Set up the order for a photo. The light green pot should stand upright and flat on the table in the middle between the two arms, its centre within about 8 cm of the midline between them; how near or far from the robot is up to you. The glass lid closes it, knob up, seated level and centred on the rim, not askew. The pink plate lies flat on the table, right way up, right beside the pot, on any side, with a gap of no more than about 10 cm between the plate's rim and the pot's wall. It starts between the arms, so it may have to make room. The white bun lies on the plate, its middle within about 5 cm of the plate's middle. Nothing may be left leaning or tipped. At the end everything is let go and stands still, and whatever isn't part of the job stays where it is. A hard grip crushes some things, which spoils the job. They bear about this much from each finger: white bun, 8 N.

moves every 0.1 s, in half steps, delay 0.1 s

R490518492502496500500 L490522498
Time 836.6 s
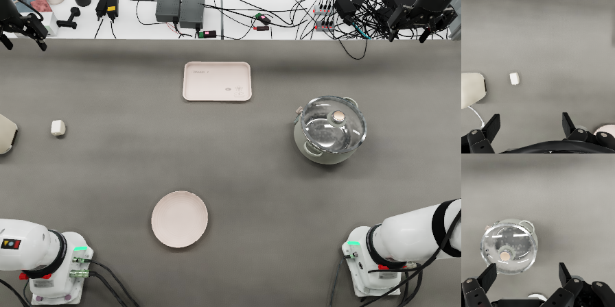C567 R632654405499599490600501496089e629593294 L361656393497600494600503500089e364591278

R480536484502494500500 L480542496502498500500
R469558475504488500500 L468564493502496500500
R461568465506486500500 L458578491502494500500
R457570455508484500500 L454582485504494498500
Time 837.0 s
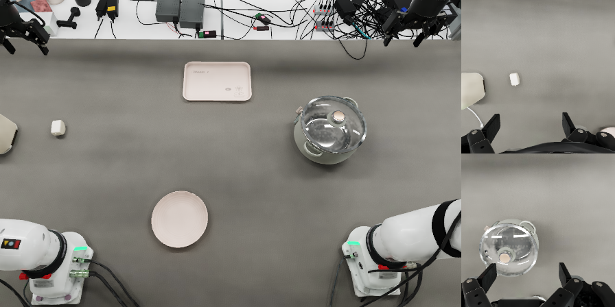C567 R630660405499599490600501498089e629593293 L359662393497600494600503502089e364591278

R459568447508482500500 L452582483504496498500
R461566445510482500488 L454580483504496498473
R461564445510482500488 L456576481506498498473
R463566445510482498488 L458576481506498498473
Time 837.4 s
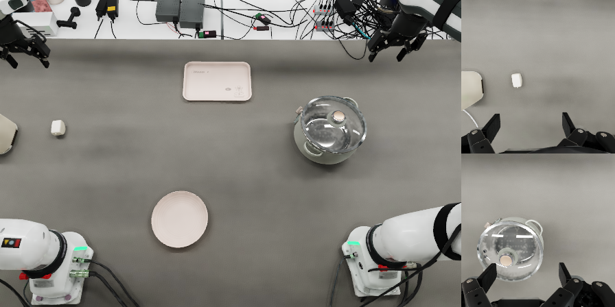C567 R624672401499600492600501506083e628591287 L352675392498600494600502506082e363591278

R463566447510482498500 L460576481506498498488
R463566449510480498500 L460576479
R463566449510480498500 L460574481506498498500
R463564449510480498500 L458576483
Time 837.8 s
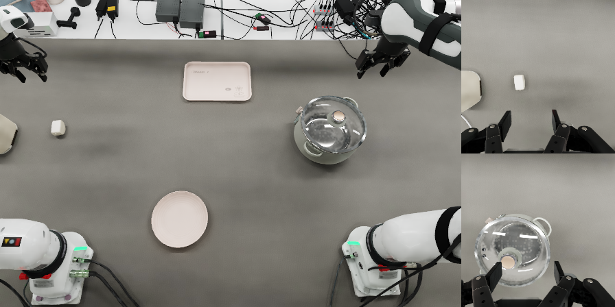C567 R617683396499600495599502513077e628590282 L346688390499600495600502508062e362591278

R463562449510480498500 L458578485504498498500
R463560449508484498500 L458580487504498498500
R461558449508488498500 L458580491504496498500
R459556449506492498500 L460582491
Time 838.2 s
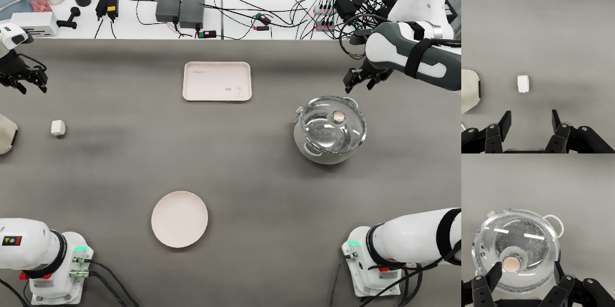C567 R611694390499600497598501521077e628590279 L340699388499600497599502511062e361591279

R457554449506494498500 L462582493504496498500
R453550447 L464584493504496498500
R451548447 L466584493504496496500
R465528457 L470586493504496496500
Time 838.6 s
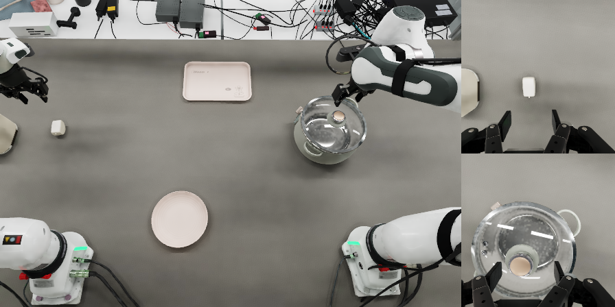C567 R605704384500600498597501525077e627590277 L334712387498600498599502514062e360592284

R479510471 L472586495504498496500
R492494484 L478588497
R498486490504504500500 L482588498
R498486492504504500500 L488584500
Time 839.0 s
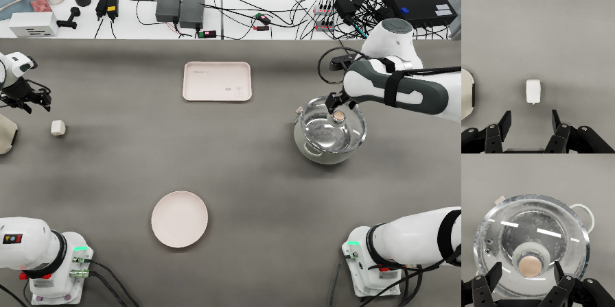C567 R601708381500600498597500525077e626590277 L330725386498600499599502515062e359594290

R498486490 L494576502
R498490490 L496564502
R498492490 L498540502
R498496494 L500530502
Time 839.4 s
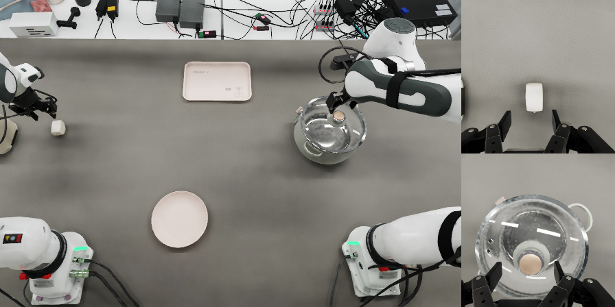C567 R601707380500600499597500524077e627590275 L329737385499600498599502515062e358597298

L500524502
L502522502
R498504504 L502522502
R500504504 L502524502
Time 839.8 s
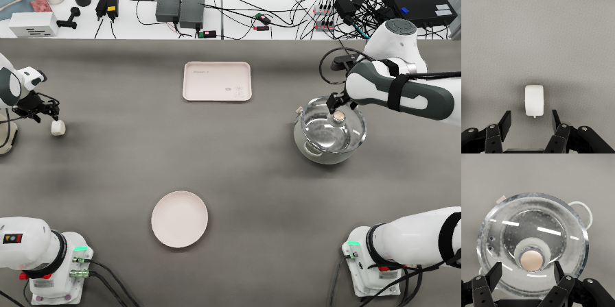C567 R601706379500600500597500524077e627590273 L328740385498600498599502515062e358598301

R500504504 L502522502
R500504504 L502522502
R500504504 L504520502
R500504504 L504514502
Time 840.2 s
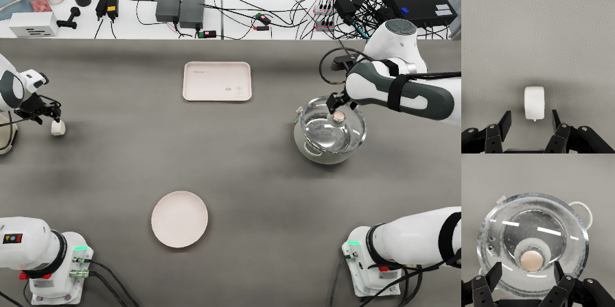C567 R601706379500600500597500524077e627590273 L328744385498600498599502515062e358599303

R500504504 L504508502
R500504504 L504504502
R500504504 L504500502
R500502504
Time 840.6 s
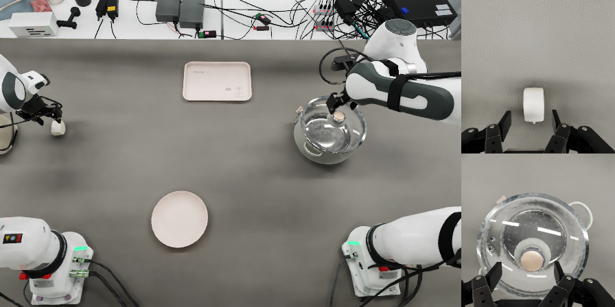C567 R601706379500600500597500524077e627590273 L328745386499600499599501515062e358600304

hold
hold
R500498504
R500496504
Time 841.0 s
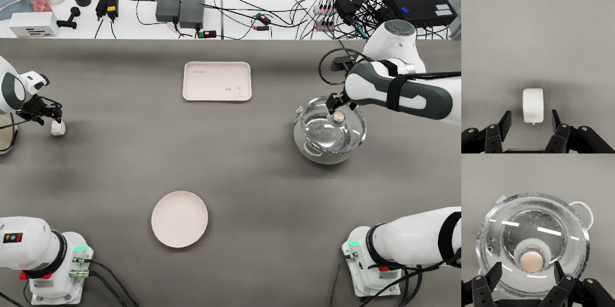C567 R601707379500600499597500524077e627590274 L328745386500600500599500515062e358600304

R500498504
hold
hold
hold
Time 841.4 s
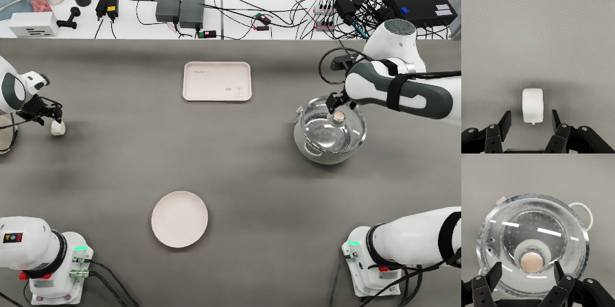C567 R601707380500600500597500524077e627590274 L328745386500600500599500515062e358600304

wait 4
R500516496 L500512500
R500532496 L500526500
R500550494 L500544500
R500564492 L500558500
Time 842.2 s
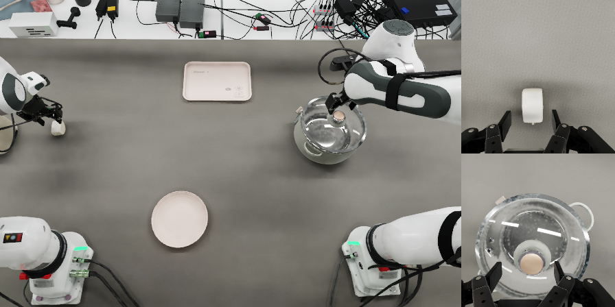C567 R601708380500600499597500524077e627590275 L329746385500600500599500515062e358600304

R500554492 L498570502
R500534492 L496574504
R500516494 L496558506
R500504494 L496540508
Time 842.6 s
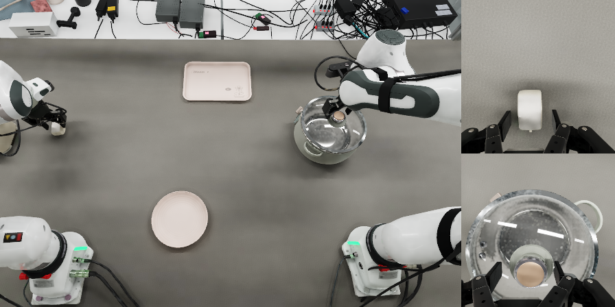C567 R601716380500600498597500524077e626590280 L329753384500600500599500515062e357603308

R500500494504500500460 L494522510500502500470
R500500494504500500460 L494512512500502500470
R500500492504500500460 L494508512500500500470
R502498490502500500460 L496508510500500500484
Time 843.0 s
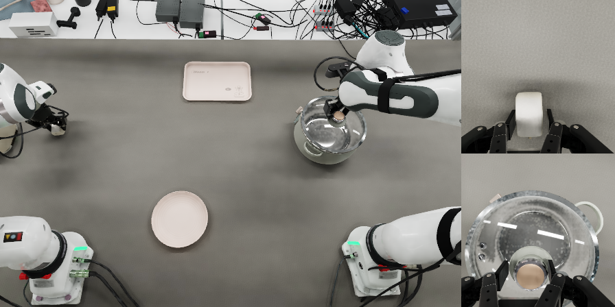C567 R601716380501600499597499524055e626590280 L329756385500600500599500515041e357604311

R492500488500502502460 L498508506
R492500488500502502460 L500506502
R492500488500502502460
R492500488
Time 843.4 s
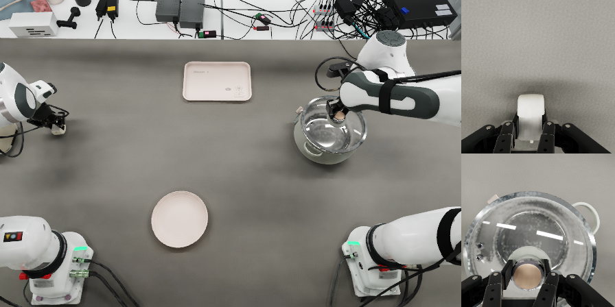C567 R602716381501600500597499524048e626590279 L329757386500600500599500515032e356605312

R492500488
R492502488
R492502490
R494502492
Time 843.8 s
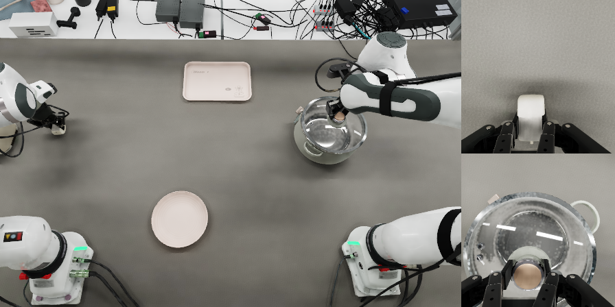C567 R602715380501600501597499523048e626590278 L329757386500600500599500515032e356605312

R494486494 L502474498
R494470496 L502450498
R494448496 L502414498
R496428498 L502384494
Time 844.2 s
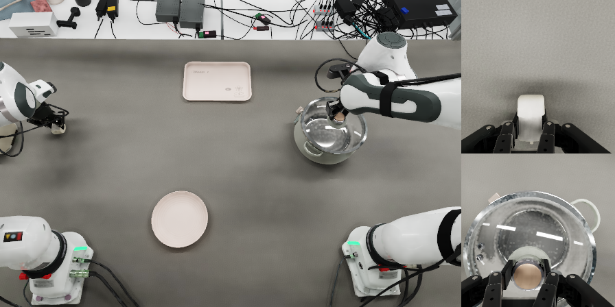C567 R601715379501600500597499523048e626590277 L329756387500600501599500514032e356605311

R498430506 L500398490
R504438516 L498426484
R507452522 L498460480
R507464524 L499486478496500506500
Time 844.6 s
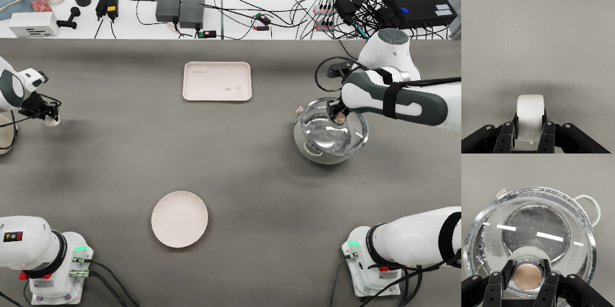C567 R600710376501600499597499524048e627590273 L329743388502600502599497515032e357600304

R507470524 L499496476494500506500
R509474522 L499496478494500506500
R510480518 L498492484
R508490510 L500490490
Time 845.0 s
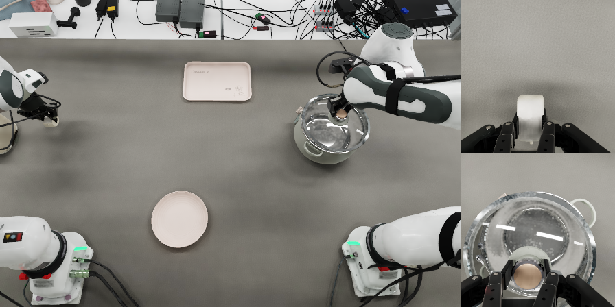C567 R600707378501600500597499523048e627590273 L329743387501600500599499514032e357600303

R506498504 L500490494
R502504500 L500490496
R502506500 L500494498
R502504500
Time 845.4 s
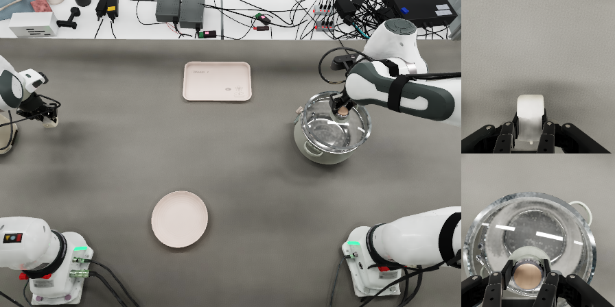C567 R601706379500600500597500522048e627590273 L329742386500600500599500515032e358599302

R502504500
R502504500
R500504500
R500504500
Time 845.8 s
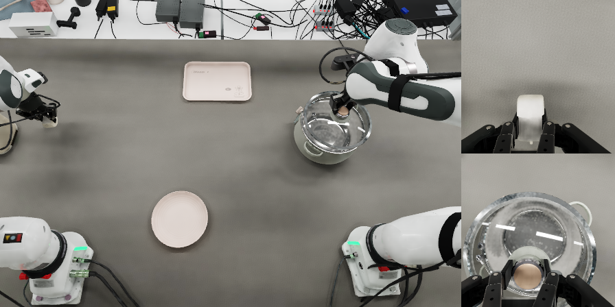C567 R601706379500600500597500523048e627590273 L329742385500600500599500515032e358599301

R498504500
R498504500
R498504500
R498504500
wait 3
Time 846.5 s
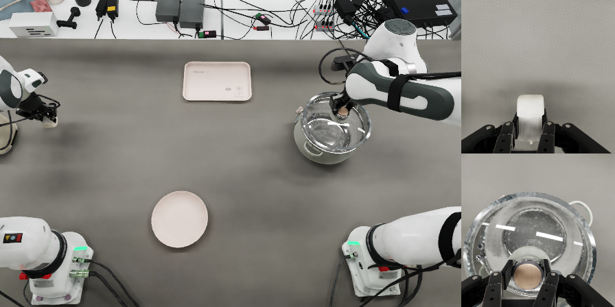C567 R601706379500600499597500524048e627590274 L329742385500600500599500515032e358599301

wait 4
R491500522500494500490 L522500495
R483500544500488500490 L546500487
R474500571500482500490 L573498478
R466500593500478500490 L591492468
R462502605500476500490 L599484464
R459504609498476500490 L599478460
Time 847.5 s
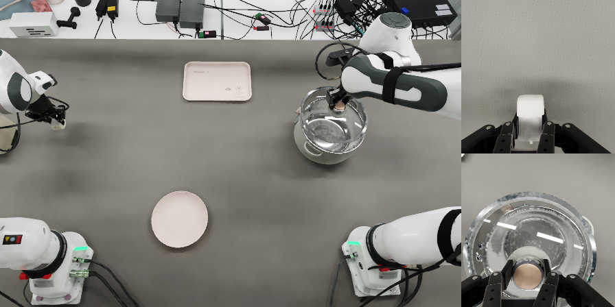C567 R598706386500600501595500532048e626590280 L338744383500600498599501515032e360598300

R459506607498478500490 L597476458
R460504605498480498490 L595476458506500498500
R460502603496478498490 L593476456506500498500
R460500599496476498490 L593478456
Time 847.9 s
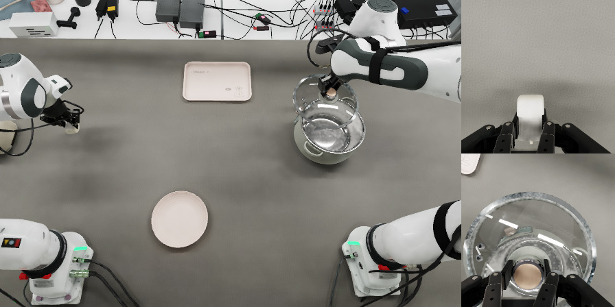C567 R593707401499600502591500541048e623593293 L353742379500600498599500515032e363596295

R460498599496474496490 L591480456
R462500599496472496490 L591480456
R462500601496470496490 L591480456
R464502601496470494490 L589482456
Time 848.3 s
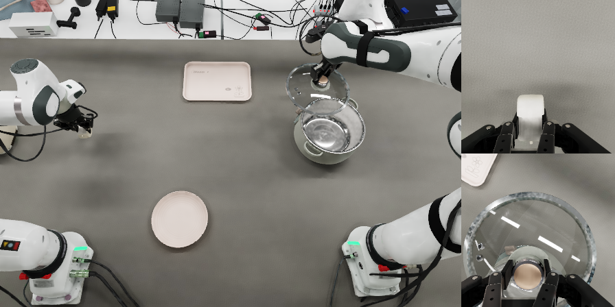C567 R587706414498600501585501552048e620598305 L367741374500600498599500515032e366594290

R466502603496472494490 L589482454
R466502603498472494490 L587482454
R468502605498474492490 L587482452
R468504605498474492490 L585482452
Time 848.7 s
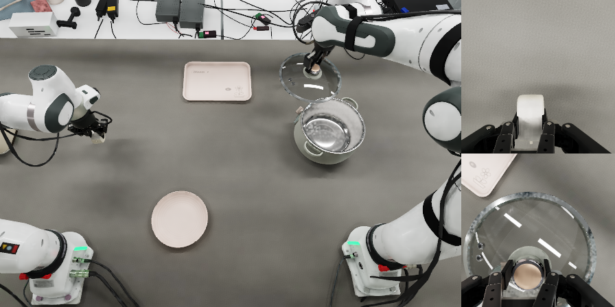C567 R581706428496600500577503564048e617605317 L381741368500600498599500515032e368593286

R470512603498472490490 L585484452
R472520603500470490490 L583484450
R476540595500474488490 L583486450
R478560586500478488490 L583486448
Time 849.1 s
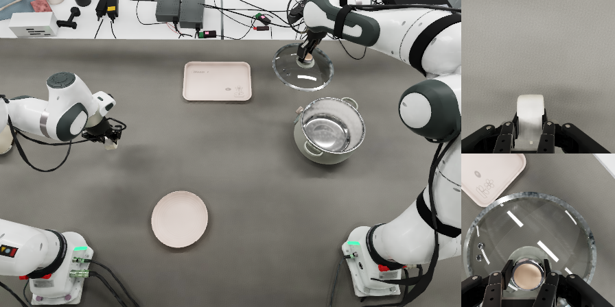C567 R576707441495600500568504573048e614615328 L394740361500600498599501514032e371592283

R486580566500486488490 L581486446
R491592546500492488490 L581486446
R497598528500494488490 L581486444
R500598518502496488490 L581486442
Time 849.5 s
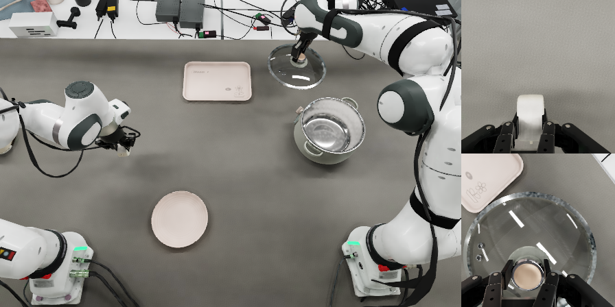C567 R573718449495600498564504577048e612627337 L407740354499600498599501514032e373591280

R502596514504496488490 L579488440
R502594510504496488490 L579488438
R504592506504496488490 L577488438
R504592504504496488490 L578486436502498496500
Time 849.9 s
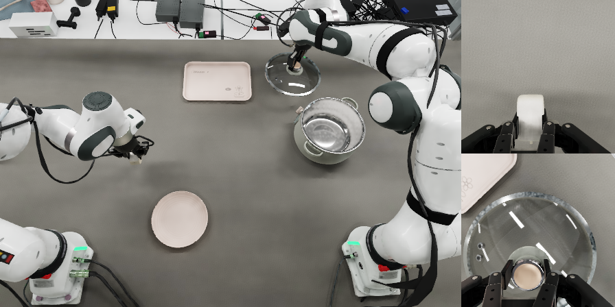C567 R572733451495600498564505577048e611634341 L419740346498600499599502513032e375591277

R506578502502496488490 L576486434502496496500
R506566500502496488490 L576486432502496494500
R506554500502496488490 L574486430502496494500
R506548502504496488490 L572486428502496494500
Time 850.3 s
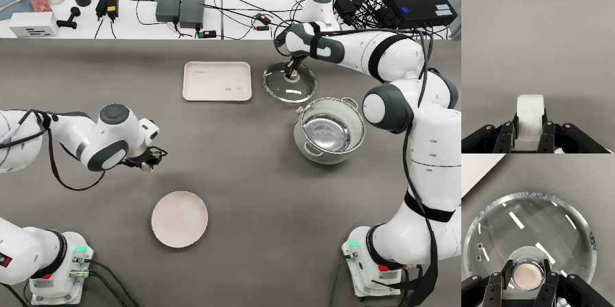C567 R572744451495600498564505577048e610639343 L431740337498600499599502513032e377591275

R508534502504496488490 L568486428502496494500
R508522502504496488490 L568486426502496494500
R508512500504496488522 L566486424502496496500
R508510500502496488522 L564486423
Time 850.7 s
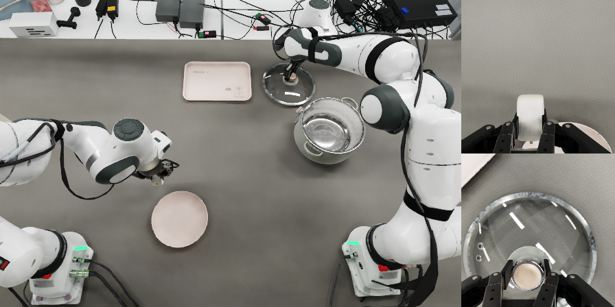C567 R572748451495600498564505577048e610641344 L441740326498600499599502513032e379591273

R508510500502496488522 L562486421
R506510498502496490517 L562486423
R504488496500492492500 L562486421500498494500
R504466496500490494500 L562486421500498494500
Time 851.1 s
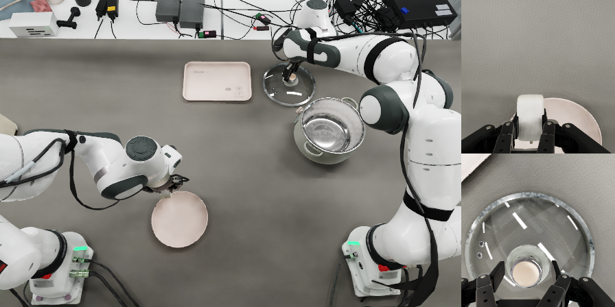C567 R573748451498600500562501579070e609641344 L450740314497600500599502513032e380591271

R506438494500482496500 L558492425500498494500
R510412488498474498500 L556498429498496494500
R512414482496474500500 L547502443498496496500
R519414464494474500500 L539526455
